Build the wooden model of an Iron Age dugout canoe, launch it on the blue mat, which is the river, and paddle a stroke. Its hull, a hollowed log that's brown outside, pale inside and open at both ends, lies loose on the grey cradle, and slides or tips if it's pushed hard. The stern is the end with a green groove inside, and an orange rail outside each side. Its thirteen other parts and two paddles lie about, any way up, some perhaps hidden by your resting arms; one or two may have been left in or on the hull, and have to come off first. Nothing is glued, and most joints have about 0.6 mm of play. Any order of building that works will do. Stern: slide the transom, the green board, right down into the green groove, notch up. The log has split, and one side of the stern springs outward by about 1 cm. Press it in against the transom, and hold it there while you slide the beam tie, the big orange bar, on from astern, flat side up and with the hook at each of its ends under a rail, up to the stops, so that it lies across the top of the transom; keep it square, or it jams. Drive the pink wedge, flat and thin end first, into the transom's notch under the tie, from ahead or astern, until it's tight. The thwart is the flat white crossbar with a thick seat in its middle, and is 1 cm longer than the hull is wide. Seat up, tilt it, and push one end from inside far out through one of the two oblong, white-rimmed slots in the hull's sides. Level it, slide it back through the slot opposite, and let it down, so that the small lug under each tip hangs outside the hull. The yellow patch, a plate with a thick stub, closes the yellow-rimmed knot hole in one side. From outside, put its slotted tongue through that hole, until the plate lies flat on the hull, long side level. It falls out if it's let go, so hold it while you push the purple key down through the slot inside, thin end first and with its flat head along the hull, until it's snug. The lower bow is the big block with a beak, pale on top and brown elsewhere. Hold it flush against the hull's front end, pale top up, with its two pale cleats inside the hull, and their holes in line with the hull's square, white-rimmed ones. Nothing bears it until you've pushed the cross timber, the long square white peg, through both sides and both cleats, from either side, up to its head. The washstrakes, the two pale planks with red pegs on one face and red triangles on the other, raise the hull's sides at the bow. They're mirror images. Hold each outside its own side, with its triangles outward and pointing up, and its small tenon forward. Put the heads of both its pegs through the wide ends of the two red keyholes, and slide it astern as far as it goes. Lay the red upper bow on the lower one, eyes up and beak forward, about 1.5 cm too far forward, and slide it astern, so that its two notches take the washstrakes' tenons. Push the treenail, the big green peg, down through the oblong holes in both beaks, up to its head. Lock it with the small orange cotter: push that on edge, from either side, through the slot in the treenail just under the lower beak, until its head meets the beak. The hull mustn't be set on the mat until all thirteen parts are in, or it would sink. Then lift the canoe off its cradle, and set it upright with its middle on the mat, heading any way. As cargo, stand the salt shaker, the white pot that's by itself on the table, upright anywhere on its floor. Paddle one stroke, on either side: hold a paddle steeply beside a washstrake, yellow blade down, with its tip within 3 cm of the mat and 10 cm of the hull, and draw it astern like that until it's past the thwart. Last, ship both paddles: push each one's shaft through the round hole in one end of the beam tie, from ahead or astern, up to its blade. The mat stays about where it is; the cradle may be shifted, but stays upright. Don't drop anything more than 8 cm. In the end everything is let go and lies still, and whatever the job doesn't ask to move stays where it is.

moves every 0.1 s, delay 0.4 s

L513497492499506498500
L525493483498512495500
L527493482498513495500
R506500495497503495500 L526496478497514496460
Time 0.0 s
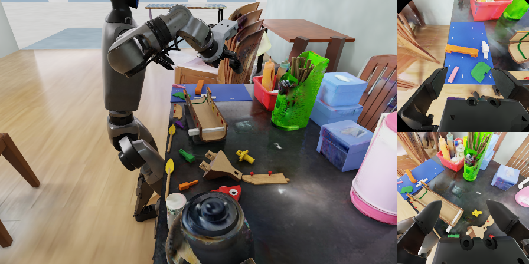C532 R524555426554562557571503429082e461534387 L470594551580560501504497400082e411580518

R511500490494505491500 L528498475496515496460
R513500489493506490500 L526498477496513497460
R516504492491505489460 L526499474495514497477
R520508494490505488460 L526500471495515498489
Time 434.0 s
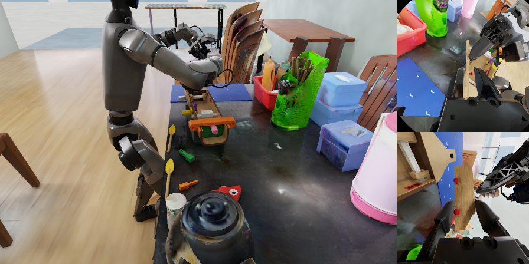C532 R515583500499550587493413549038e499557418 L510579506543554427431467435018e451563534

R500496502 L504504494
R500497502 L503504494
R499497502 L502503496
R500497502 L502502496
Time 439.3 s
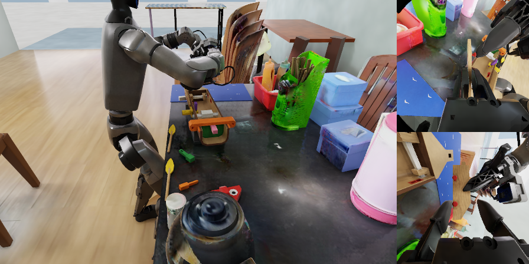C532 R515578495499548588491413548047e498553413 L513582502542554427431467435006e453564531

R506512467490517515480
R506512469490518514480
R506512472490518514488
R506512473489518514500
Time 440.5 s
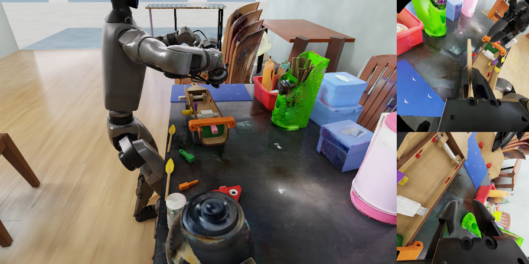C532 R520585468514573567553438558028e488541399 L513582502542554427431467435006e454564531

R501514476488518516500 L509513492517517498495
R501514476488518516500 L507513494516518499495
R501516473487518516500 L506511495516518499495
R502516471487518516500 L507511494517517499495
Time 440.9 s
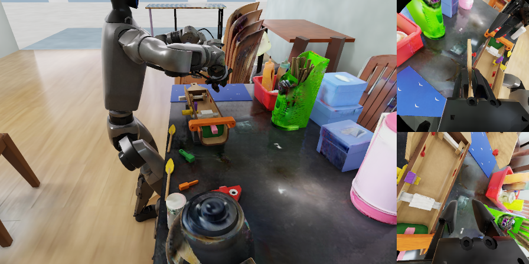C532 R521587462514582555572454551028e489540400 L517583498537563432424479439006e459561529

R501518468486518516500 L507516489517517499495
R501518467487517515500 L506520487516516499495
R500514474490512511500 L504516492512511499495
R499512478493509508500 L501514495508508500495
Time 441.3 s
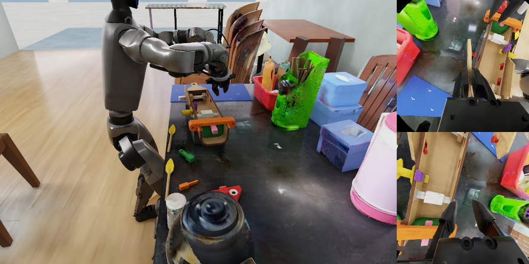C532 R521590456508590543587473541028e490540401 L520587495525574438412491453006e465556525

R499510482494507506500 L499512494506507500495
R499509482494507506500 L498511492504507500495
R499509483494507505500 L499509494504506500495
R499508486495506504500 L499507495503505500495
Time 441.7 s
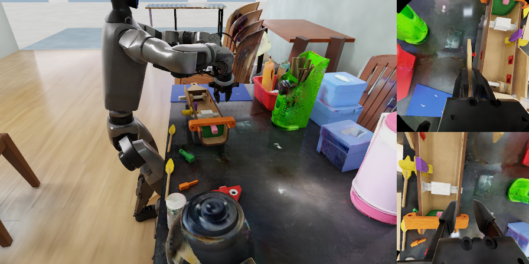C532 R522594449501595531595489529028e492541402 L521592491516583447406498467006e470554519

R499507487496505503500 L499507496503504500495
R499507487496505504500 L500506496503504500495
R498507486496504504500 L499506495503505500495
R498507486496504504500 L499506496503504500495
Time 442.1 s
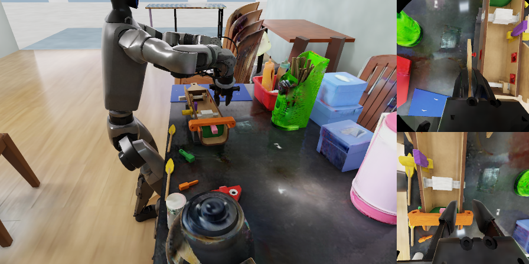C532 R522596446498596527597495524028e492541402 L521596489512585449403498474006e471555517

R498506489497503503500 L500502499502503499495
R499504490497503502500
R499504491497502502500
R498504492497502502500
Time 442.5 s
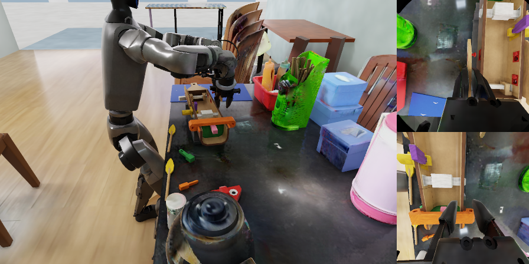C532 R522597444497597526598498521028e492541402 L520599487509587451402498478006e472555515

R499504492497502501500
R499503493498502501500
R499503493
R499503493
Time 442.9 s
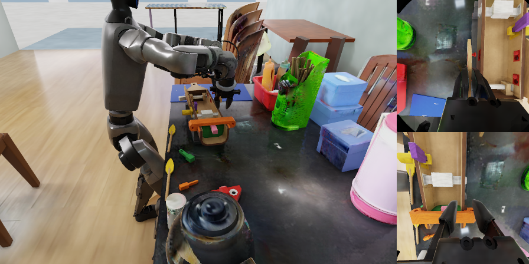C532 R522597443496597525598499520028e492542402 L520599487509587451402499480006e472556514

R499503492498501501500
R499503492497501501500
R500503492497502501500
R500503492497502501500
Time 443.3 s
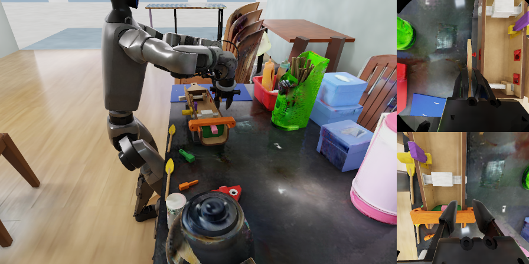C532 R522597443496597525598499519028e492542402 L520599487509587452402499480006e472555514

R499503493498502501500
R499503493
R499503493
R499503493498501501500
